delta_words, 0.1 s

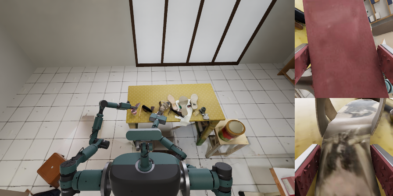R 106 1177 749, 28 44 85, 95 1 -31, 44. L -136 1006 697, 88 45 15, 47 -77 -42, 59. Camera 1198, -2 78 63, 100 2 0

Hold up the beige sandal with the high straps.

R right 0 tipaway 0 close 44 L right 0 close 39
